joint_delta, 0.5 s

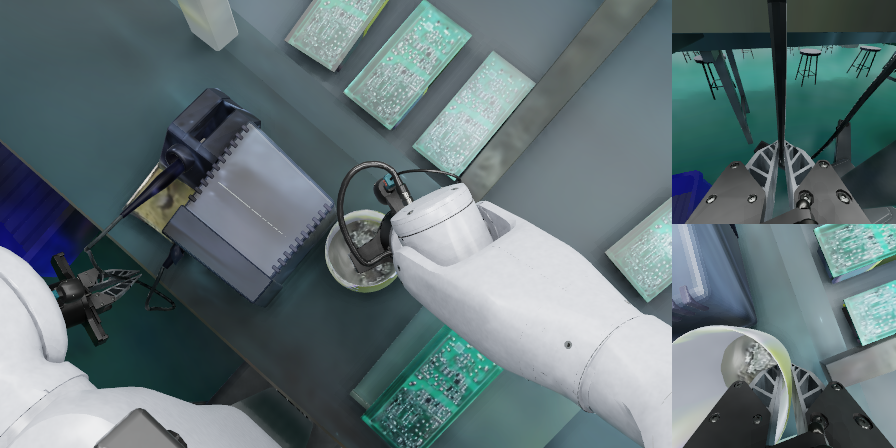R joints 9 -76 -42 -103 109 32 -14, 333 48 59, 9 24 -97, 94 -34 1, 5. L joints 135 -95 -133 -69 1 -40 -57, 57 302 -128, 81 -25 -53, -29 -96 1, 5. Camera 167 -5 967, 14 12 -98, 66 -75 0

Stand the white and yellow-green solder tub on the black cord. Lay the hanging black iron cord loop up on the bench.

R525512508479513512501495 L531482520479351624377495
